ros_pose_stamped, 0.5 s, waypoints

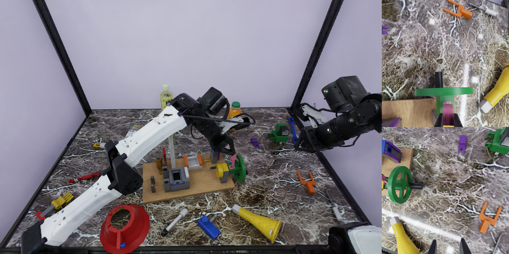R 236 -332 222, 42 21 -88, 27 -96 -10, 22. L 287 -140 148, -9 -66 -75, -95 -16 26, 11. Camera -171 -6 653, 76 1 -65, 0 -100 -1
right_pose: {position: {x: 0.2364, y: -0.3317, z: 0.2217}, orientation: {x: -0.962, y: -0.123, z: -0.229, w: 0.080}}
right_gripper: {position: 0.0221}
left_pose: {position: {x: 0.2868, y: -0.1397, z: 0.1480}, orientation: {x: 0.743, y: -0.568, z: 0.174, w: 0.309}}
left_gripper: {position: 0.0110}

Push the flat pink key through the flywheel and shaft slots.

right_pose: {position: {x: 0.2364, y: -0.3321, z: 0.2208}, orientation: {x: -0.962, y: -0.123, z: -0.230, w: 0.079}}
right_gripper: {position: 0.0224}
left_pose: {position: {x: 0.2882, y: -0.1366, z: 0.1470}, orientation: {x: 0.744, y: -0.573, z: 0.181, w: 0.292}}
left_gripper: {position: 0.0000}
